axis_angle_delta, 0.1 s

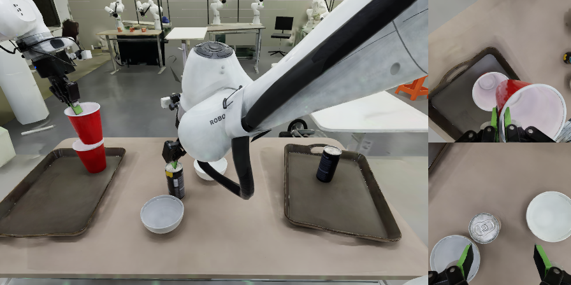R 426 20 147, 31 21 -93, 58 -82 0, 85. L 571 380 232, -6 -27 -96, -50 -83 26, 7. Camera -107 -62 551, 84 1 -54, 1 -100 0

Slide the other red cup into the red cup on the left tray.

right position: 0.1 1.3 0.0; rotation: -0.17 0.94 -0.30 0.7; gripper: 8.5
left position: 0.7 1.0 -0.2; rotation: -0.85 0.25 -0.47 0.5; gripper: 0.7
